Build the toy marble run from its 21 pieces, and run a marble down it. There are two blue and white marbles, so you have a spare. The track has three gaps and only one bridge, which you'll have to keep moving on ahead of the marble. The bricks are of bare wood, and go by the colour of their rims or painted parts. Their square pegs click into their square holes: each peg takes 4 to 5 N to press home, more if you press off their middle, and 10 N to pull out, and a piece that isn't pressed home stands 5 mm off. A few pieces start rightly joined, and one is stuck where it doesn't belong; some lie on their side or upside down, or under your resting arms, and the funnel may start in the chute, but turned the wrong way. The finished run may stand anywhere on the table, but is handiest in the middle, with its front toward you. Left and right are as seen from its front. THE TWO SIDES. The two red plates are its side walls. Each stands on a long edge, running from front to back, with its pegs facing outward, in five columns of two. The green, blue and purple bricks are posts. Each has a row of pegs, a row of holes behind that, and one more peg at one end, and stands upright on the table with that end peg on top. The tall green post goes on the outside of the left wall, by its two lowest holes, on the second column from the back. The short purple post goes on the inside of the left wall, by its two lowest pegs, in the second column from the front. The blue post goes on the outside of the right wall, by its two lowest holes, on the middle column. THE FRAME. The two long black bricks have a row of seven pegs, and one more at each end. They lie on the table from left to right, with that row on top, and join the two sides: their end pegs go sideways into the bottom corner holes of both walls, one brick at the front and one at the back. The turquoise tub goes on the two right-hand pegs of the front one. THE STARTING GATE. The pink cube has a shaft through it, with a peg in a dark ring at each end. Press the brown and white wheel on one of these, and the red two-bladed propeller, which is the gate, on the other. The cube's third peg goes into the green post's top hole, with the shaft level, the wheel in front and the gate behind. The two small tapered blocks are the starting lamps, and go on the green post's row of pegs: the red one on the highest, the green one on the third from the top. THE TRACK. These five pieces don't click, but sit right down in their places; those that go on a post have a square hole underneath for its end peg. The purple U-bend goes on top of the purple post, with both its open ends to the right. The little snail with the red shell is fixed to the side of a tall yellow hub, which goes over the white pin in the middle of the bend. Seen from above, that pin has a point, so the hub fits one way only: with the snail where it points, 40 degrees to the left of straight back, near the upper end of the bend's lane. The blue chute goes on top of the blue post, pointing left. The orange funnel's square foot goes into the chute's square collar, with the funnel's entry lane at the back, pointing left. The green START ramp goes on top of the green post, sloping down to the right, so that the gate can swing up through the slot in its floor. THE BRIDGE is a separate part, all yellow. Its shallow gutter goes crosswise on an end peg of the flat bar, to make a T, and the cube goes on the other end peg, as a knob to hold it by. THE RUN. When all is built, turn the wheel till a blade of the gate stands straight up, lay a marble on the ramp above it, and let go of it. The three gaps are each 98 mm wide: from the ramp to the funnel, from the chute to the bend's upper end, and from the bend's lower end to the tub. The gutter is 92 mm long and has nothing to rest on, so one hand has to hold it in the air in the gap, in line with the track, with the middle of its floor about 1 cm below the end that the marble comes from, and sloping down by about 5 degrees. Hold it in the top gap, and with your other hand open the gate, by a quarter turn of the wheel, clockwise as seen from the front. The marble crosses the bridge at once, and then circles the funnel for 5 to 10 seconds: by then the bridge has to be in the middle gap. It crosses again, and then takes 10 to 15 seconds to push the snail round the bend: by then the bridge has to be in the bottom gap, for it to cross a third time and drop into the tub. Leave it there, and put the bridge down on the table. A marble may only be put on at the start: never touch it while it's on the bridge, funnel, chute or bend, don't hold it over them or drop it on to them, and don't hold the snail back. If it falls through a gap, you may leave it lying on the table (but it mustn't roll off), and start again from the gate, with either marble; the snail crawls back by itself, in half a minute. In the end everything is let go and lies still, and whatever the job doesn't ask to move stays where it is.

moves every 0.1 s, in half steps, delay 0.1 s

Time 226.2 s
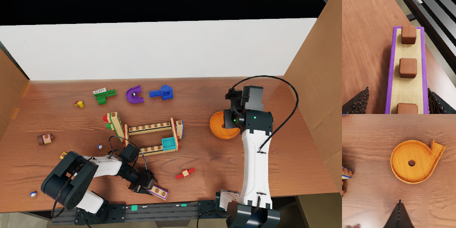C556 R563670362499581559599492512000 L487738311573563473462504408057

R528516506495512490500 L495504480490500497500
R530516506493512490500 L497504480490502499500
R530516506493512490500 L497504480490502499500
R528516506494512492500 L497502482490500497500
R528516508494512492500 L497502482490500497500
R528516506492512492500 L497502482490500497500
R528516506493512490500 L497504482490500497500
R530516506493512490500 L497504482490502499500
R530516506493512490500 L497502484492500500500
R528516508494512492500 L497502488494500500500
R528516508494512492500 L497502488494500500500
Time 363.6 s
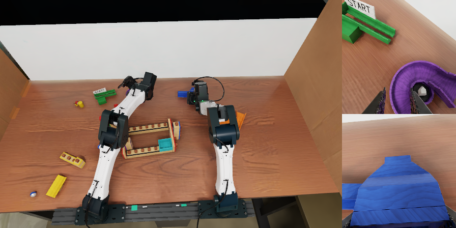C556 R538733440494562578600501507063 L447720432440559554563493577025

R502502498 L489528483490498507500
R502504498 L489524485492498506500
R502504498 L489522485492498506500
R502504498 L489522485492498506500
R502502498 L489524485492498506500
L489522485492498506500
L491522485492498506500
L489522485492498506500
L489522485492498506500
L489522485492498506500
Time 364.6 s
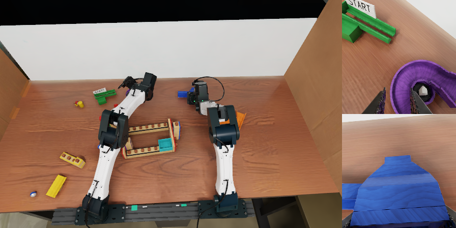C556 R539733440494562578600501507063 L447720432440559554563494577025

L489522485492498506500
R500502498500500500520 L487530487492498506500
R500502498500500500520 L487536489492498506500
R500502500500500500517 L484542495494498506500
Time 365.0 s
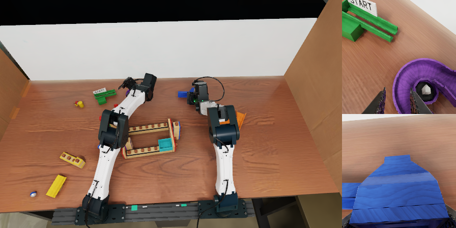C556 R540734439495564577600500506073 L446722431439560553563495578025

R489484511506498502500 L482548499496498504500
R481478515518496503500 L478552499496498504500
R479478515524496503500 L478550499494500504500
R479482511520496503500 L480540497494500504500
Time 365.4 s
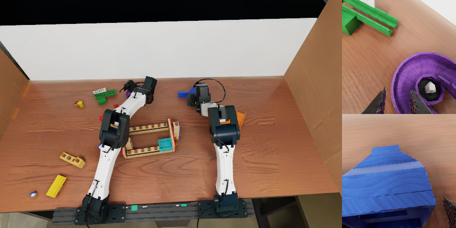C556 R542735439497563578600499504082 L446727432439559553563495578025

R477482509522494503500 L478534497492500506500
R477478511528494504500 L476532497494498504500
R475478511528494504500 L476532499494498504500
R475484509522494503500 L474528499494498504500
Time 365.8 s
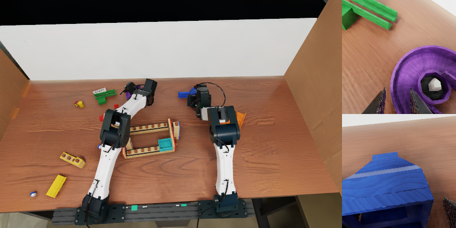C556 R542734439497553585600500503082 L446731432439559553563495577025

R475486509528494504500 L474528499494498504500
R473488508536494502500 L474526499496500504500
R474502506526494501500 L476524499
R474522501520494499500 L476522495492500504500
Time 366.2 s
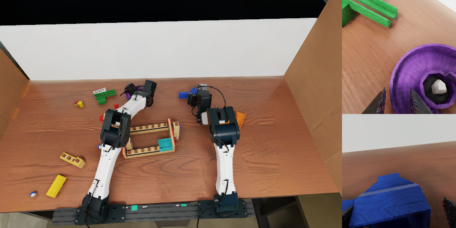C556 R542729440497536593600501503082 L445734433439559553563495577025

R472518500524492499500 L478516497494498504500
R470514500524492499500 L480516497494498502500
R470516500520492499500 L480514497494498502500
R470514500514492499500 L480510497
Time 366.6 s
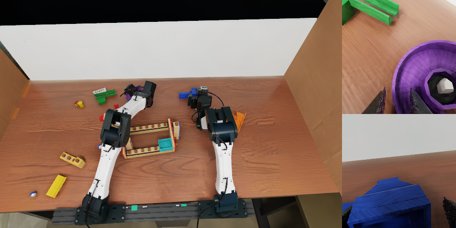C556 R543729441497523597600501502082 L445735432439559553563496577025

R470514500510492499500 L482506499
R468510500506492498500 L482506499
R468510502504492500500 L482506499
R468510500504492500500 L482506499
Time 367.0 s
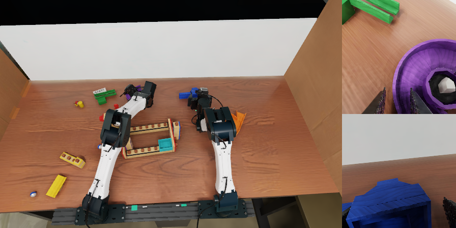C556 R543730441497519598600501502082 L445736432439559553563497577025

R470510500504492500500 L482506499
R470510500502492500500 L484504499
R468510502502492500500 L486504499
R468510502502492500500 L488504499
